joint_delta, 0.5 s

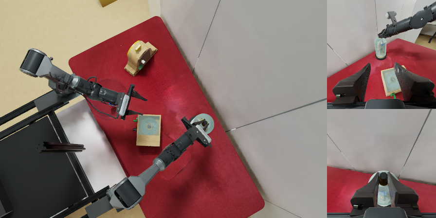R joints 13 102 -61 2 -12 -4, 508 -206 225, 89 19 -42, 21 -98 0, 19. L joints -48 84 -38 -16 -23 13, 291 -6 252, 69 -65 -34, -69 -73 0, 61. Camera 283 -223 1397, 8 14 -99, 88 -48 0

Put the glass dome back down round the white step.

R499514511490475512481 L500500500500500500499
